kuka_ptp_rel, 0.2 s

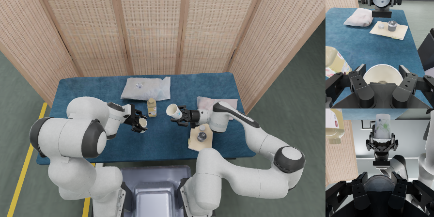R joints -103 77 68 -147 19 124 9, 385 -130 219, 0 99 17, -100 0 0, 51. L joints 8 -2 -20 -154 -78 130 98, 373 34 150, 1 -77 -64, -100 -2 1, 68. Camera -171 -34 1225, 51 -3 -86, -5 -100 1

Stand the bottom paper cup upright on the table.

L: PTP_REL {A1 -0.41, A2 2.66, A3 0.06, A4 0.80, A5 -0.64, A6 1.49, A7 1.66}
L: GRIP(68.3)
